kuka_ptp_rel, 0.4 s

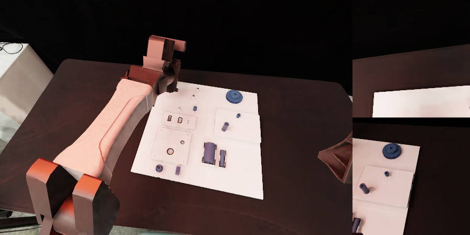R joints -1 71 71 -42 -1 1, 332 -252 221, 75 0 -66, -1 -100 -2, 28. L joints -17 151 142 -29 -1 -1, 639 58 74, 76 -21 -61, -27 -96 0, 6. Camera 225 38 528, 53 0 -85, 1 -100 1

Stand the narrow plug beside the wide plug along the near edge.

L: PTP_REL {A1 -1.91, A2 -11.41, A3 -11.97, A4 0.61, A5 -2.08, A6 -1.96}
L: GRIP(0.0)
